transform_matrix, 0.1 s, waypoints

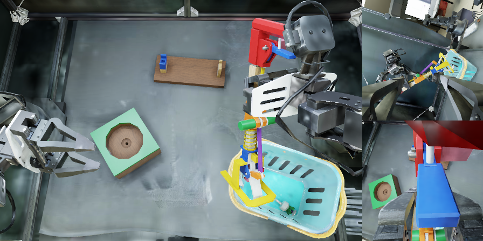R -9 -126 388, 63 38 -68, 29 -92 -24, 19. L -154 155 387, -24 -97 -7, -26 13 -96, 60. Camera -248 -5 862, 32 2 -95, 2 -100 -2
right matrix: 0.719 0.292 0.631 -0.009 0.043 -0.925 0.379 -0.126 0.694 -0.245 -0.677 0.388; gripper: 0.019
left matrix: -0.935 -0.257 -0.243 -0.154 0.216 0.130 -0.968 0.155 0.280 -0.958 -0.066 0.387; gripper: 0.060

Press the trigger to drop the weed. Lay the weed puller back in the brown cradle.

right matrix: 0.799 0.109 0.592 0.008 -0.088 -0.952 0.294 -0.115 0.595 -0.287 -0.751 0.371; gripper: 0.000
left matrix: -0.943 -0.234 -0.235 -0.159 0.204 0.150 -0.967 0.151 0.262 -0.960 -0.094 0.376
